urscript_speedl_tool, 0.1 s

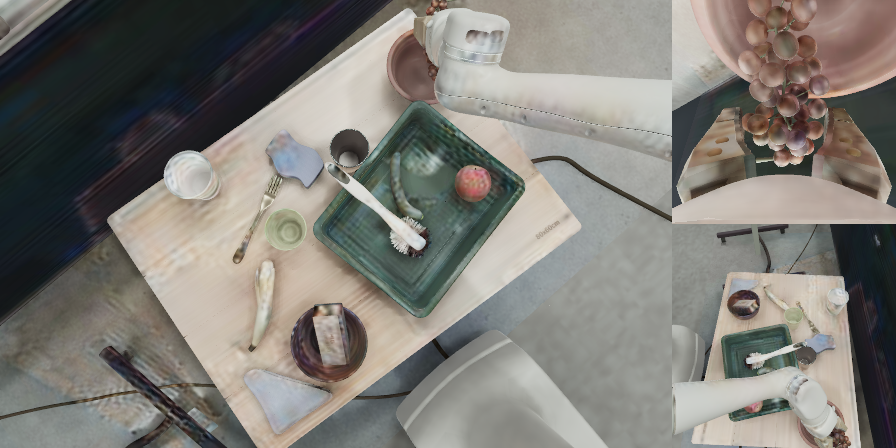R 190 778 449, 2 77 63, -100 6 -4, 69. Camera 888, -1 100 9, 100 1 0

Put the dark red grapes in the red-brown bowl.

speedl(in_tool([0.037, 0.002, 0.044, 0.00, 0.00, 0.00]), a=5)
rq_move(204)
